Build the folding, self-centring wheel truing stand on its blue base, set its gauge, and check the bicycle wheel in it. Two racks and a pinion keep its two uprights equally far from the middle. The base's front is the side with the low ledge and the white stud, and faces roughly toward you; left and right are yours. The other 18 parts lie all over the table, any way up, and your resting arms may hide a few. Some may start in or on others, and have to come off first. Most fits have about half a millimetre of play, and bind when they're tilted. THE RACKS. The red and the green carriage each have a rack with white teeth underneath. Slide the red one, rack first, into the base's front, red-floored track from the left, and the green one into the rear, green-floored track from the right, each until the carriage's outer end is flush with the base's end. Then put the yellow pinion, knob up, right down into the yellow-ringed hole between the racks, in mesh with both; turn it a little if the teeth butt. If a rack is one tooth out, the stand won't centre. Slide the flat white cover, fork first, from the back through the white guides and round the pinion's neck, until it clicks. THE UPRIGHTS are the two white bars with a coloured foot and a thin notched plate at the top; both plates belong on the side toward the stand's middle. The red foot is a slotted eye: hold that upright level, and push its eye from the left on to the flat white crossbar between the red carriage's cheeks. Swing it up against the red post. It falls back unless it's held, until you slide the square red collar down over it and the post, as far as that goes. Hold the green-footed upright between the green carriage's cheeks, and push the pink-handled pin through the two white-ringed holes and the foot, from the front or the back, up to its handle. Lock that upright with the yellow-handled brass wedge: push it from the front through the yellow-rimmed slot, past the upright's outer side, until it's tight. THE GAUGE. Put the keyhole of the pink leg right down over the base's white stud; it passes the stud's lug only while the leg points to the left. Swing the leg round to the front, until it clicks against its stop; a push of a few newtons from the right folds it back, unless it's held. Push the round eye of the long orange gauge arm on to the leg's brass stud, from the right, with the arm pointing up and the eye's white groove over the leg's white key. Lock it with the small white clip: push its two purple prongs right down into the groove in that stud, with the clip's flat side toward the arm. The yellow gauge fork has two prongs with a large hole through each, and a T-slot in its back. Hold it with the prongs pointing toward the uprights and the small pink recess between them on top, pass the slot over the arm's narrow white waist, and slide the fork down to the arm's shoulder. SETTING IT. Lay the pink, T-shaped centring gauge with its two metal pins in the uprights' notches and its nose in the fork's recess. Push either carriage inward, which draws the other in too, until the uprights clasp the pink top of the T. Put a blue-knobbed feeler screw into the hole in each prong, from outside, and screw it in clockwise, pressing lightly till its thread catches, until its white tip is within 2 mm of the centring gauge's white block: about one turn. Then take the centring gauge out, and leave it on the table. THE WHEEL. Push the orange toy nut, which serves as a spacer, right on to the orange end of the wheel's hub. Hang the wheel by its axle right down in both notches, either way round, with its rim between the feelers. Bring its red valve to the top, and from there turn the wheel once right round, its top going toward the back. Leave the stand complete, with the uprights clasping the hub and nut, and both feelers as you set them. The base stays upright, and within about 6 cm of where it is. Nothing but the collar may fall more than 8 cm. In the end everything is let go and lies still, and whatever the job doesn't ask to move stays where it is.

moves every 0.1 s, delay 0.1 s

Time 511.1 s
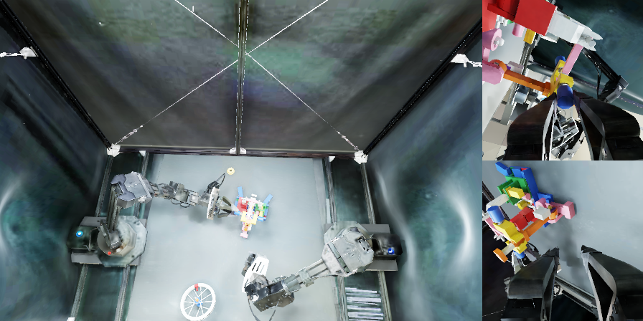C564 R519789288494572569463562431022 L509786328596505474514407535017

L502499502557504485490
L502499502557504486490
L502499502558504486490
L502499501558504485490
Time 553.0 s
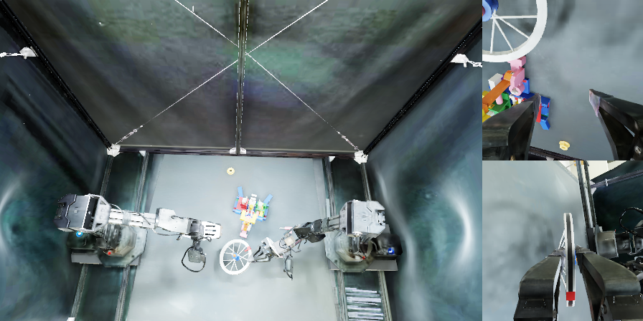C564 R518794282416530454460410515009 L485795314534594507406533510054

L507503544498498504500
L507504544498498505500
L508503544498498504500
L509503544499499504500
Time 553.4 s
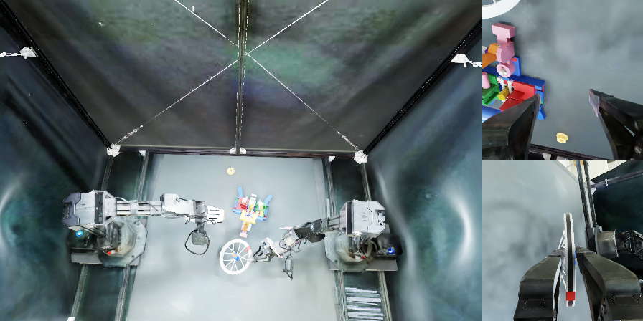C564 R518794282416530454460410515009 L486795328529595506405529510054

L508504544499498505500
L509503545499499505500
L509504546498499505500
L509503545498499504500
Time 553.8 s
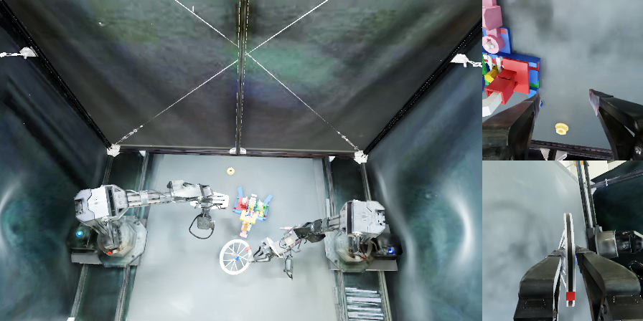C564 R518794282416530454460410515009 L489796342524597505403523512054

L508503545498499505500
L510503545499499505500
L510503544499499505500
L510505544499499505500
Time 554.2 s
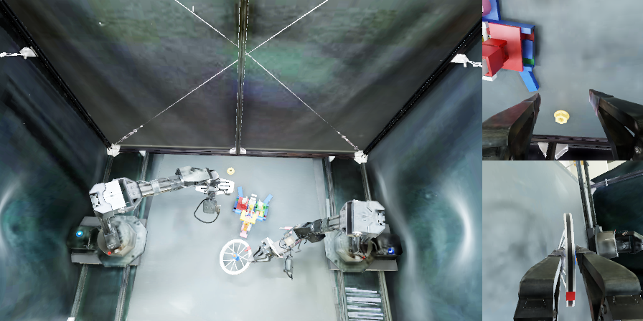C564 R518794282416530454460410515009 L492797356518598504402518512054

L509505545499500506500
L509505545499500506500
L508508544498500506500
L509508541499500505500
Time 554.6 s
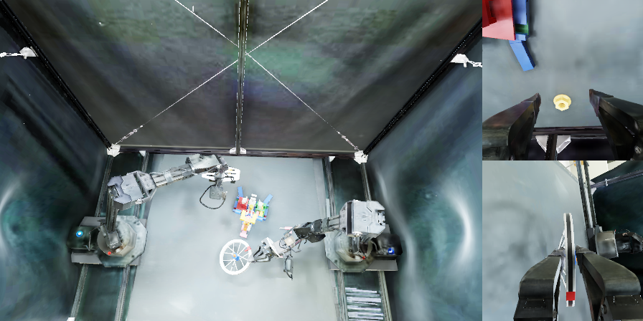C564 R518794282416530454460410515009 L496799369511599502401511513054

L507508537499500505500
L505506531499500504500
L503502521
L501503519500499502500
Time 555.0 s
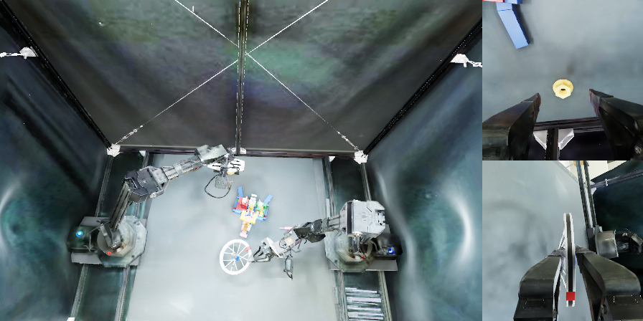C564 R518794282416530454460410515009 L498802377506600501401506514054

L502503517500500502500
L501505517
L501502514500499501500
L500502513500499501500
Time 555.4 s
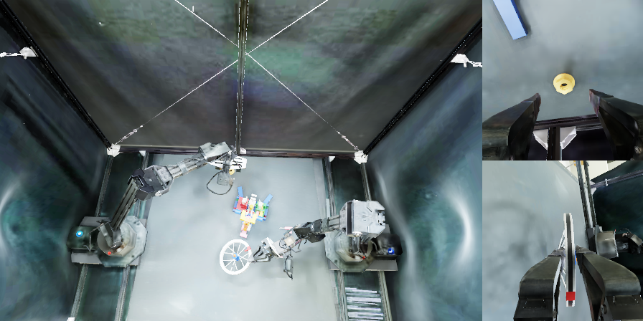C564 R518794282416530454460410515009 L499804381504600500401504515054

L500502512500499502500
L501502512
L500503513501499502500
L499503513
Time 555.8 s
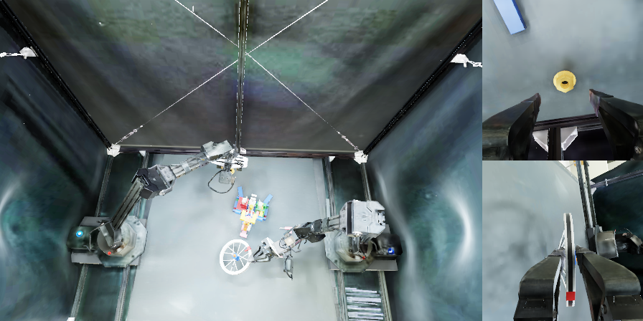C564 R518794282416530454460410515009 L500805383501600500401501515054

L499500511
L498499509
L498498508
L498498508
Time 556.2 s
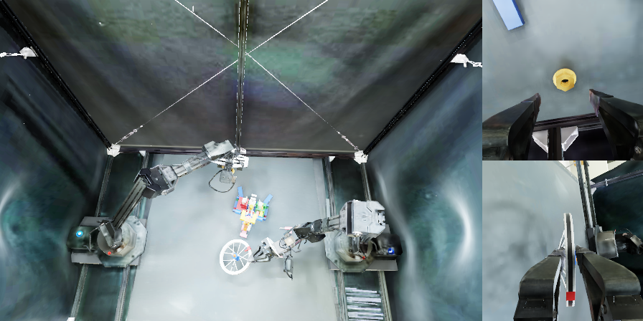C564 R518794282416530454460410515009 L500806384500600500401500515054

L498498508
L497498506
L499499503
hold
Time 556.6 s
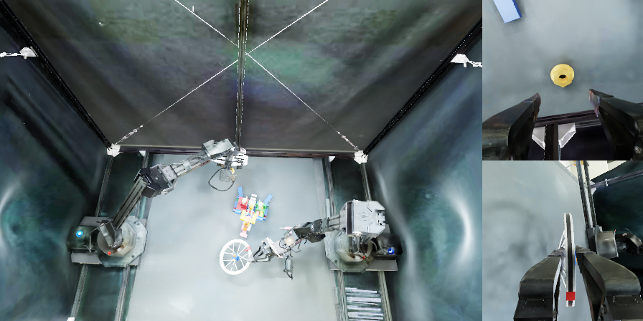C564 R518794282416530454460410515009 L500805386501600500401501514054

hold
hold
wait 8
L500509499
L500515499
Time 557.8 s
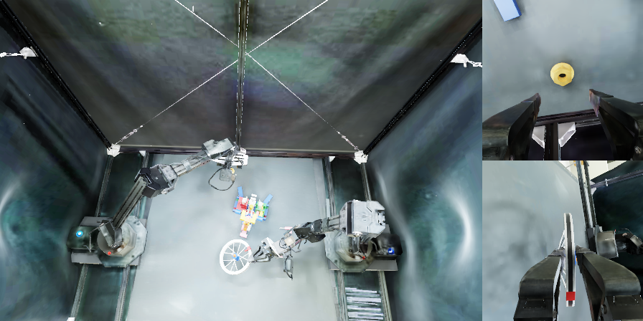C564 R518794282416530454460410515009 L500806386501600501401501514054

L499520498
L498517498
L498514498
L498513497
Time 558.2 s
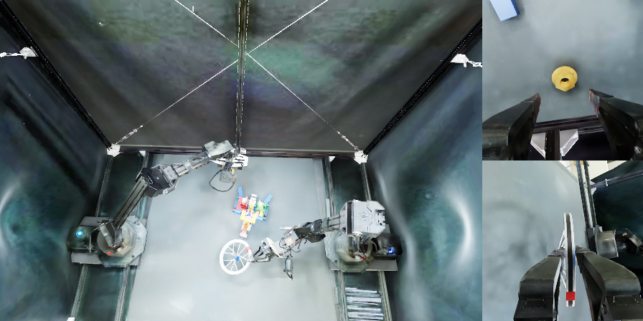C564 R518794282416530454460410515009 L500810386502600501401501514054

L498514497
L497513498
L497512497
L497510497
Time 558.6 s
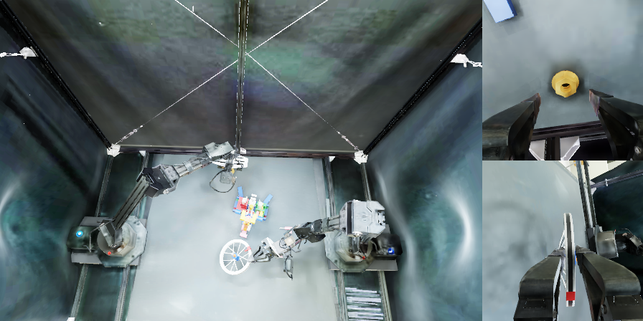C564 R518794282416530454460410515009 L500813386502600501401501514054

L497511497
L498509498
L497507497
L498504498
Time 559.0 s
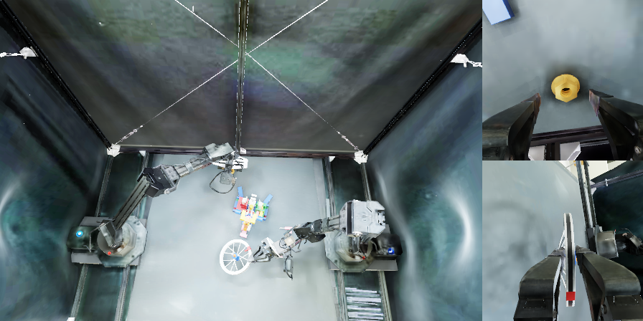C564 R518794282416530454460410515009 L500815386501600501401501514054

L497504498
L498504498
L498503498
L498503499
L498503498
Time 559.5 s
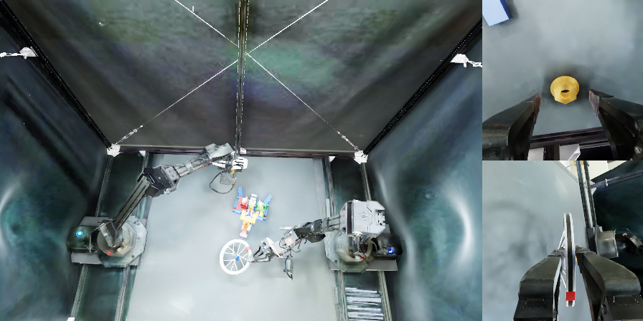C564 R518794282416530454459410515009 L500816386501600501401501514054

hold
hold
hold
hold
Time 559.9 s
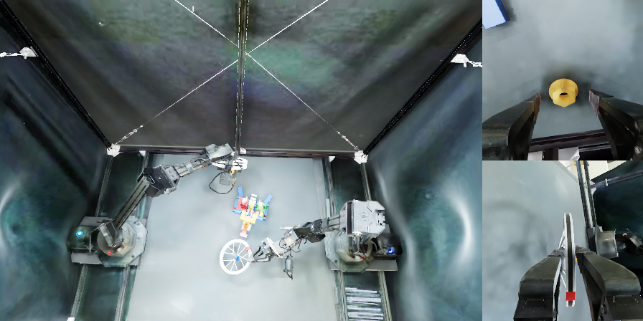C564 R518794282416530454459410515009 L500816386501600500401500514054

L500499500499500500460
L500499500499501500460
L500500501500500500460
L501499501500500500477
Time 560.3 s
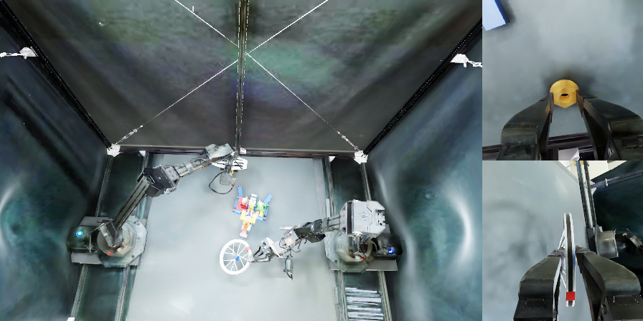C564 R518794282416530454459410515009 L499816385500600500401500514023

L501499501500500500477
L501500501500500500478
hold
hold
